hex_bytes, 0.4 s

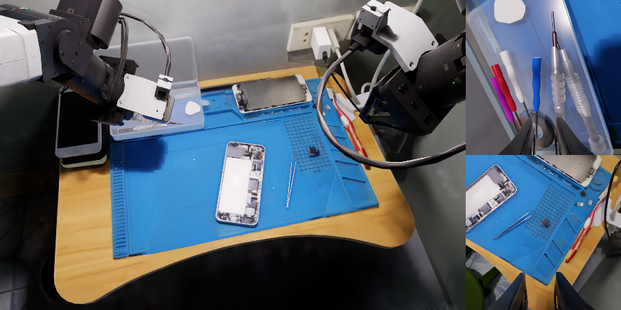R 188 341 234, -25 94 25, 71 0 71, 24. L -163 491 336, 18 94 30, -20 33 -92, 19. Camera 548, 2 90 44, 100 -3 0

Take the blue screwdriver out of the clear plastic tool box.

800800800800800800C147E57FE86B805806804D1D
